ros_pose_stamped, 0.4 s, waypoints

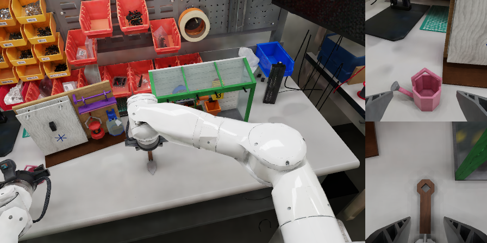R 546 108 64, 40 8 -91, 13 -99 -3, 32. L 451 485 102, 74 36 -57, 44 -90 0, 62. Camera -8 10 774, 69 -3 -73, -8 -100 -3
right_pose: {position: {x: 0.5464, y: 0.1076, z: 0.0637}, orientation: {x: -0.976, y: -0.059, z: -0.209, w: 0.030}}
right_gripper: {position: 0.0322}
left_pose: {position: {x: 0.4508, y: 0.4846, z: 0.1025}, orientation: {x: -0.865, y: -0.198, z: -0.449, w: 0.105}}
left_gripper: {position: 0.0623}

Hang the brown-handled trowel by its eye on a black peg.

right_pose: {position: {x: 0.5680, y: 0.1137, z: 0.0180}, orientation: {x: -0.977, y: -0.058, z: -0.206, w: 0.014}}
right_gripper: {position: 0.0328}
left_pose: {position: {x: 0.4653, y: 0.4911, z: 0.0801}, orientation: {x: -0.809, y: -0.188, z: -0.542, w: 0.125}}
left_gripper: {position: 0.0619}
